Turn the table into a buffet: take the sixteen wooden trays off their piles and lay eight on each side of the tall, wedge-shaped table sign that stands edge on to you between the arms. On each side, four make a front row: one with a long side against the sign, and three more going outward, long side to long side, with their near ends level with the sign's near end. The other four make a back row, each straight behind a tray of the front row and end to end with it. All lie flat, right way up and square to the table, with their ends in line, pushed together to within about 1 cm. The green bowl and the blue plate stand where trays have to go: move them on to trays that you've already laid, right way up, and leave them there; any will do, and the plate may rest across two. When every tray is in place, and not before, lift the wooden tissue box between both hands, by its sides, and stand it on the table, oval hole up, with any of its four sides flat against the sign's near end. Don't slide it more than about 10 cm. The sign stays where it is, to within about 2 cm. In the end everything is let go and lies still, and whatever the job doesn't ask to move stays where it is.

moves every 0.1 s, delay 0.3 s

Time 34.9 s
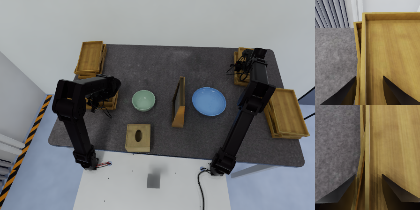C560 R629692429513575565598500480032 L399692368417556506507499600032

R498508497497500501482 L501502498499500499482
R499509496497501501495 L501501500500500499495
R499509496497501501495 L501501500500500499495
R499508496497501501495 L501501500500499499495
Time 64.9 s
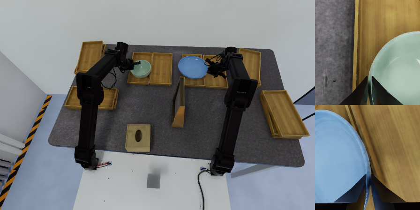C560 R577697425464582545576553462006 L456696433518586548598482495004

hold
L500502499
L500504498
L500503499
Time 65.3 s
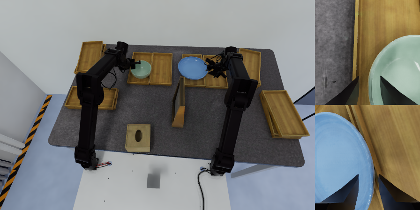C560 R577697425464582545576554463024 L456695433518586548598482495025

R502497497 L499497497
R503492495 L499492495
R506485493499500500507 L498484493500500500507
R508479492500500500507 L497476492501500500507
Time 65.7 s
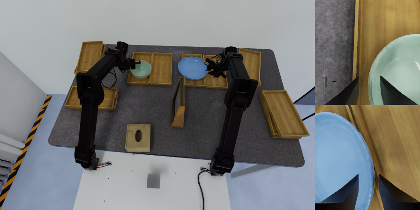C560 R577697425464582545576554463024 L456696433518586548598482495025

R513473490 L493470490
R516470488501500499500 L488469488
R528474489502501494500 L471475489502499501500
R538481491502501491500 L458481491504498503500
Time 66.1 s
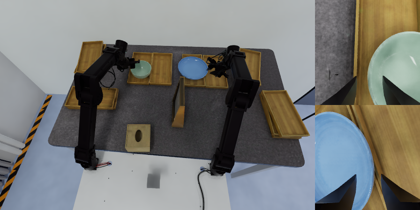C560 R579693423464582544575554461031 L455690430518586547598482496031

R555489493503502485500 L443487494505497504500
R566493493504502482500 L432488497507497505500
R571494494505502480500 L428488498507497505500
R570492495506501480500 L430488498507498505500
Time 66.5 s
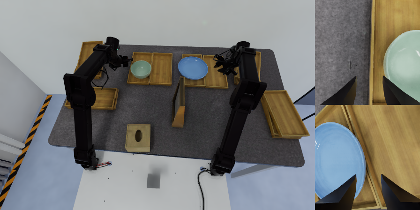C560 R589684420470583547578549462031 L443683426515586549599484498031

R569491497507500479500 L432488498507499505500
R570490497507500479500 L431488497507499505500
R571490497508499479500 L431488497507499506500
R571492497508499479500 L431488497507499506500
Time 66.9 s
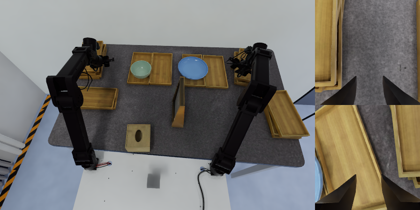C560 R614684416491586551586533461031 L415681426506583555599490503031

R564496498506498481500 L436490497507499505500
R558499499505498483500 L439491499506499505500
R542505502504498487500 L456500503505500504500
R531510504504498491500 L471507506504501503500
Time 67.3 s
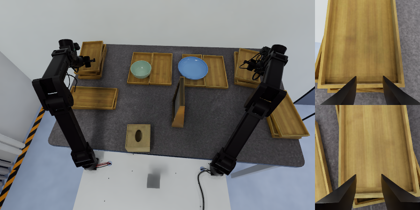C560 R640680413511581558592514463031 L388678425499579561600496507031

R515508504502498495500 L489505506503502501500
R506504502 L497499504
R502500501 L500494503
L500495503
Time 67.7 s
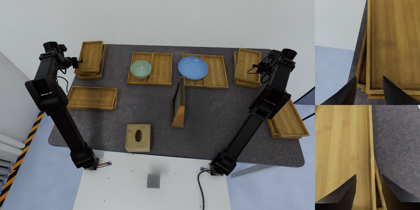C560 R655683413521576561594502465031 L372680425494577564600500509031

L500495503
L500496502
L500498501
hold
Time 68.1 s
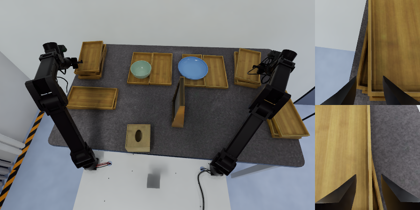C560 R655683413522576561594501465031 L372680426495576565600500509031

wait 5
R501510504 L500510503
R503522508 L499521507
R503529509 L499530509
R502528509 L501534509
R501518509 L501526508
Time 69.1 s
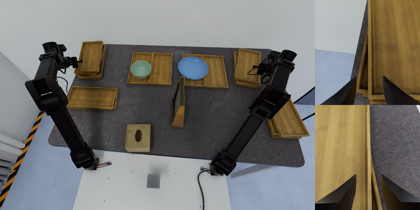C560 R656685414522575562594501466031 L371680427495575566600500508031

R500514507 L501519506
R499506504 L500512502
R500501502 L500508500
R499500501500501499469 L501507499498500500468
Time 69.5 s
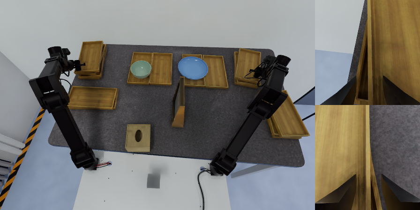C560 R657695417521576561594501466031 L371689431495575566600500507031

R499501501499501499469 L501507499498500500468
R499501500499501499482 L501507499498499500482
R499500500500501500495 L501506499498499500495
R499500500500500500495 L501506499498499500495
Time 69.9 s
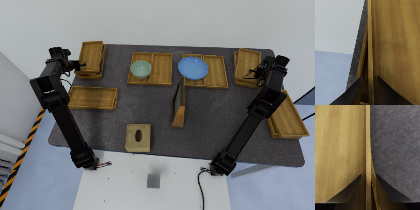C560 R658696418522575562594501466011 L371690431495575567600500507012

R499500500500500500495 L501506499498500500495
L501505498
L501505498
L501505498
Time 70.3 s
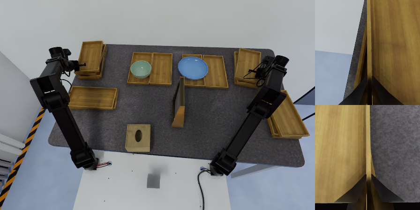C560 R658696418522575562594500466005 L371690432495575567600500507005

L501505498
L501504498
L501504498
L501504498
L501504498
R499491500 L501495499
R499482500 L500486500
R496472496 L502468501
R494465494 L503453502
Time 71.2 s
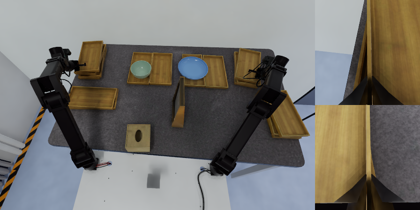C560 R657696418523576562594500466005 L371690432495575566600500507005

R485466485502498499495 L510437503503502500495
R478470479504497499495 L517423506507503500495
R470479474504495499495 L526422505507505500495
R466484472505494498495 L531423503507505500495
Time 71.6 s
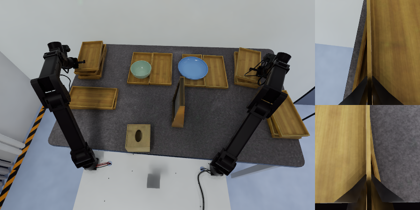C560 R654690414521578559594500466005 L372683430495580560600501508005

R460486467506493498495 L532442503507506500495
R456486464507493498495 L532461505505506500495
R454486461507493498495 L532482509504506499495
R453486460506492498495 L532490514505507499495
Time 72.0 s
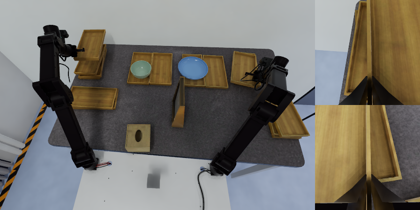C560 R641687401518579558595501470005 L382661430498578562600501502005

R452487459506492498495 L532503510506506499495
R451487459506492499495 L530510506507505500495
R451488459506492499495 L527512498509502500495
R451488459506492499495 L523507496512501500495
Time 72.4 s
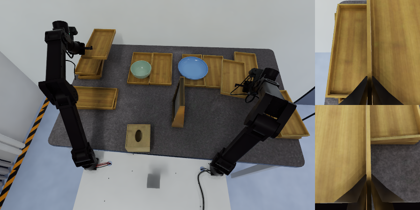C560 R621686383514579560597501477005 L395662431503581559600500494005

R451491460505493499495 L520508491513499500495
R451493460505495500495 L519513489513498500495
R457496464503497500495 L518520491513498500495
R462497468503498500495 L516524496513498499495
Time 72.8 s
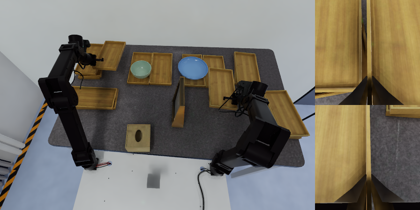C560 R600685365509577563599500486005 L405677424505583556600500491005

R468501475 L509521509513498499495
R471506478503500501495 L504516519512498499495
R478511486 L500506525512499499495
R483514493503501500495 L499504520509499500495
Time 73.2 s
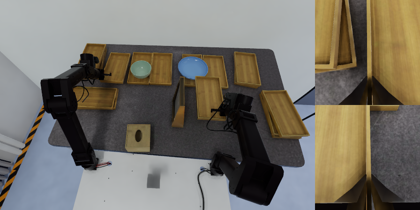C560 R582686351505576564600500493005 L412696415503582557600501492005

R490514501504501500495 L498501515507500500495
R494512507505501500495 L498500512505500500495
R498509511506502500495 L498496509504500499495
R499507513506501500495 L498494506503500499495
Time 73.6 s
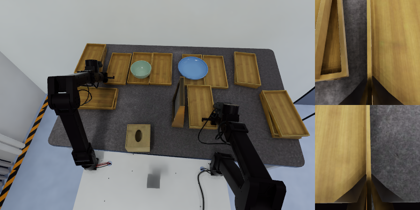C560 R573694344504578562600500494005 L414704420504578563600500493005

R500505513507501500495 L498494504
R499503513507501500495 L497494504
R499502512506501501495 L497494504
R500501512505501500495 L497494504
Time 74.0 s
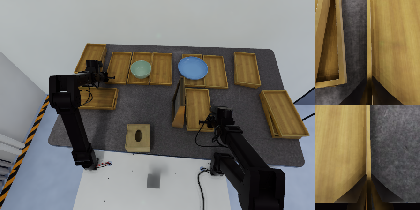C560 R571702344504579562600499494005 L414705421504577564600500493005

R501499509504501500495 L497494503
R501496505504501500495 L497494503
R501495504503501500495 L498495503
R501495504 L499495503
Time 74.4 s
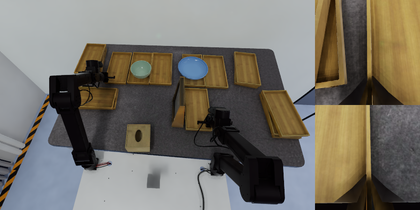C560 R571705347504577564600500494005 L414705422504577564600500493005

R502495504 L499495503
R502494504 L500495503
R502495504 L502496503
R500496504 L502496503
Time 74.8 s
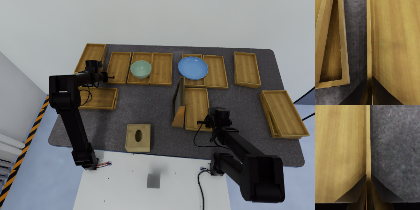C560 R571705347504576564600500494005 L413704422504577564600500494005

R500496504 L501496503
R500496503 L502496502
R500497503 L501496502
R500499502 L501497502
L500498501
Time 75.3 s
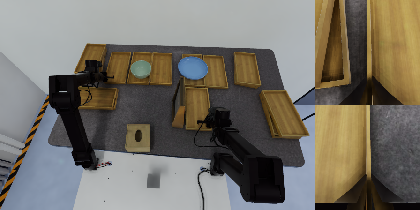C560 R571705347505576565600499493005 L413704422504576564600500494005

L500498501
L500498501
hold
hold
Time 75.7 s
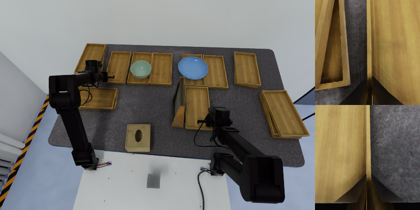C560 R571704348505575566600499493005 L413704422504576565600500494005

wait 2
R497500504 L503499502
R494500508 L506499504
R494499508 L507501503
R497499507 L506504501
R499501503 L502507500
R500503501 L500508499
R500502500500500499521 L500507499499499501520
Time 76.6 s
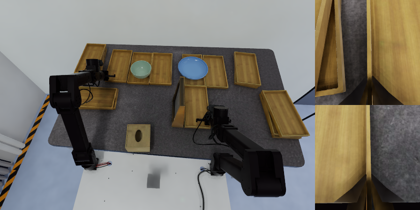C560 R570704350504575566600500493005 L415702424505575566600500492005

R501502499500500499521 L500506499499499501520
R501503497499500499515 L500507497498499501515
R501505495497500499500 L499510494496499501500
R501506494497500499500 L499510494496499501500
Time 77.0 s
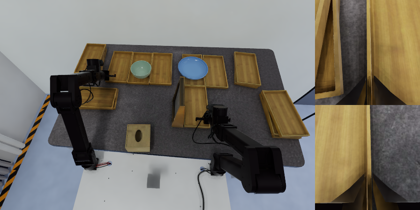C560 R569704352504574567600500493017 L415702425505574567600500492015

R501507494497500499500 L499510494496499500500
R501506494497500499500 L499508496
R501500493 L499501495
R500493494 L499493495
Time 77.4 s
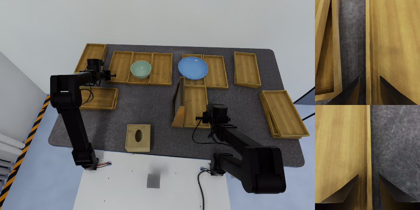C560 R569703352504573568600501493025 L416702424505574567600500492024

R500486493499500499507 L499484493
R500482492499500499507 L499478493
R504478492 L498473488500498500500
R508475493 L497471483500495500500
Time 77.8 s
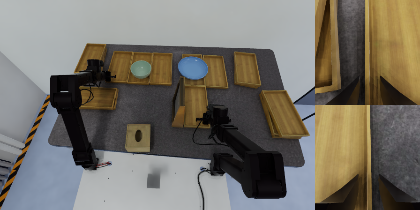C560 R569702350504574567600500493026 L416703423505576565600500493024

R519479503 L495476476499487500500
R527486513 L495484471497481500500
R540491526499500500500 L494493467496475500500
R548492536 L492495465496471499500
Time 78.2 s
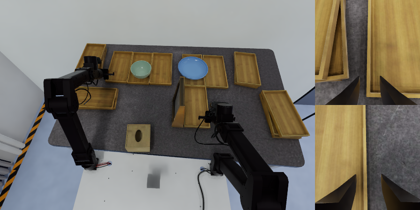C560 R572693349506574567600500491031 L415693418502575566600500497024

R554491542502500499500 L491496464496469499500
R554491543 L490495464497469498500
R554492543502499499500 L490496463497469498500
R554493542 L490496462497468498500
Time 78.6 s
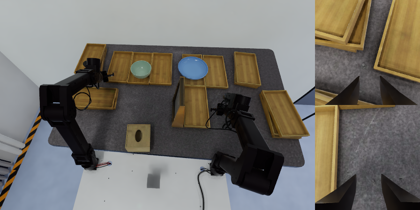C560 R589690358507576564599501488031 L413690406483578559596501527024

R554494542501500500500 L491496461497468498505
R553496540 L491496461497468498505
R552497539499500500500 L491494461498468498500
R553498539499500501500 L491493461499469498500
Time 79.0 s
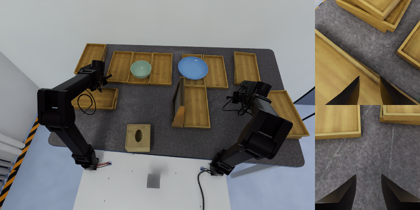C560 R612687373509575566599500486031 L410689393464582545580501561025

R552499538499501501500 L491493461499469498500
R551500537 L491494461499468498500
R545502534498500502500 L491495462499469498500
R541504531498500502500 L491495463499471498500
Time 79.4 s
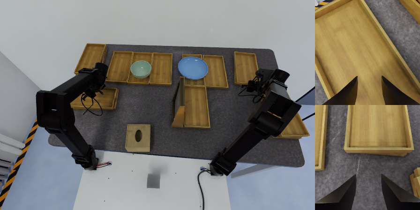C560 R634685389511574566599500484031 L407688379454585527551501586028

R529512523 L491501471499478499500
R520518518 L492508478499484499500
R508516509 L495507487499491499500
R501511503 L497502493499496500500
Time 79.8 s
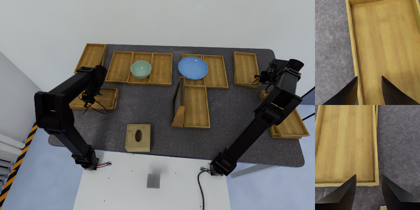C560 R653683402513574566598499482031 L404687367450586509518500598028

R499505500 L498499496
R500504501 L498499496
R499505501 L498499496
R499506500 L498499496
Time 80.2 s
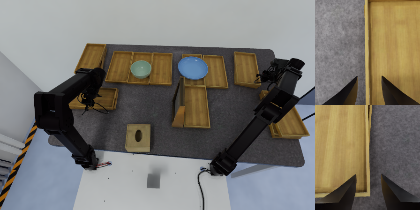C560 R657687405512575564598500482031 L403689364451587504507500600028

R499505500 L498499496
R500503500 L499499498
R500502500
hold
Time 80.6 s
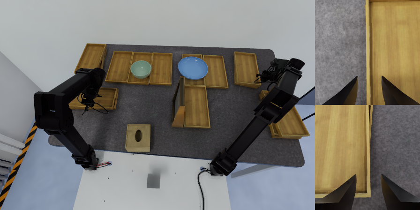C560 R657687405511575565598501482031 L403689364451587503507501600028

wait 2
R501511504500501500500 L496511500
R501522509 L493522501
R501529511 L492528502
R500529511 L493528503
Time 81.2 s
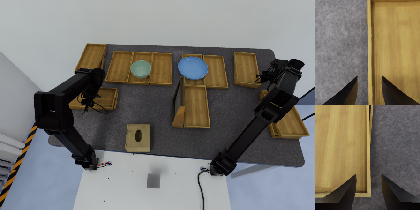C560 R657688405511576565598501483031 L402689363450587502507501600028

R501520509 L494522503
R502515507 L495517503
R502507505 L498509503
R501502503 L499505501
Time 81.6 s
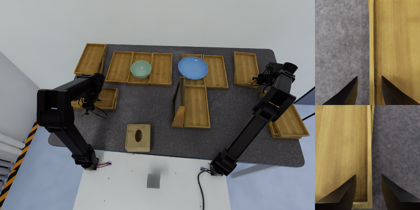C560 R657698408510576564599501483031 L399699363450587502506501600028

R501499502501501499469 L500502501501501500471
R501499502501501499469 L500502500500501500471
R500499502500501499482 L500501501500500500484
R500499501500501499495 L500501500500500500495
